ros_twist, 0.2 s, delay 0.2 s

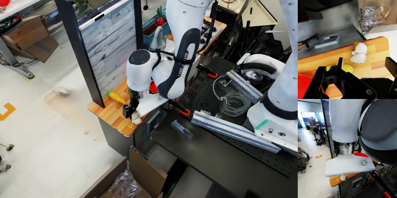R 452 241 84, 5 2 -100, 22 97 3, 86. Camera 102 612 877, 37 -47 -80, -78 -62 1

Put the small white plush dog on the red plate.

twist: {linear: {x: 0.000, y: 0.001, z: -0.018}, angular: {x: 0.01, y: 0.01, z: -0.01}}
gripper: {position: 0.086}
